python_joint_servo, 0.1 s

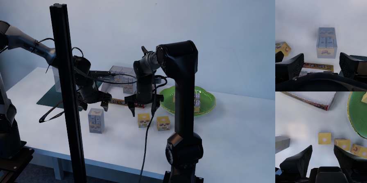R joints 36 99 -57 -8 40 22, 282 -103 75, 18 6 -98, 35 -94 0, 65. L joints -66 89 -51 32 48 -92, 200 56 125, 42 -2 -91, -7 100 -6, 71. Camera -732 -358 803, 82 23 -52, 26 -96 0
right.servo_j([0.630, 1.728, -1.001, -0.137, 0.698, 0.385])
right.gripper.move(0.065)
left.servo_j([-1.160, 1.555, -0.884, 0.562, 0.844, -1.609])
left.gripper.move(0.071)

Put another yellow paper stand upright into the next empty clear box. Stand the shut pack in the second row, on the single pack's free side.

right.servo_j([0.624, 1.706, -1.011, -0.139, 0.701, 0.388])
right.gripper.move(0.066)
left.servo_j([-1.164, 1.563, -0.882, 0.573, 0.889, -1.608])
left.gripper.move(0.072)
